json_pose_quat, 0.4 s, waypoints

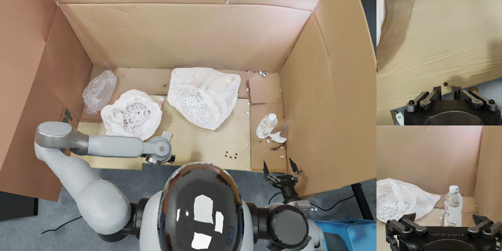R 256 -322 244, 95 15 -28, 15 -99 0, 102. L 291 135 39, 14 -4 -99, -31 -95 0, 20. Camera -22 17 1274, 37 2 -93, 4 -100 0
{"right": {"position": [0.256, -0.322, 0.244], "rotation": [0.047, -0.798, -0.061, -0.597], "gripper": 0.102}, "left": {"position": [0.291, 0.135, 0.039], "rotation": [0.012, 0.985, -0.156, 0.070], "gripper": 0.020}}

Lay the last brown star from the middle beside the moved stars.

{"right": {"position": [0.256, -0.322, 0.245], "rotation": [0.046, -0.798, -0.060, -0.597]}, "left": {"position": [0.291, 0.135, 0.010], "rotation": [0.012, 0.985, -0.157, 0.071], "gripper": 0.021}}
